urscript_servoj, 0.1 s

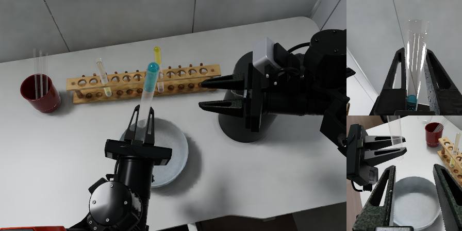R joints 18 91 -58 -19 50 -9, 323 -59 331, 29 93 -23, 94 -32 -9, 35. L joints -57 107 -30 -85 42 -163, 332 49 280, 97 -24 4, 23 96 19, 17. Camera 88 33 756, 43 -7 -90, -15 -99 0
servoj([0.3107, 1.5823, -1.0198, -0.3267, 0.8741, -0.1553]) # right
rq_move(160) # right
servoj([-0.9952, 1.8689, -0.5291, -1.4912, 0.7271, -2.8444]) # left
rq_move(209) # left

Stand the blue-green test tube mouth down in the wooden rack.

servoj([0.3511, 1.6160, -1.0831, -0.3198, 0.8805, -0.1537]) # right
rq_move(157) # right
rq_move(248) # left
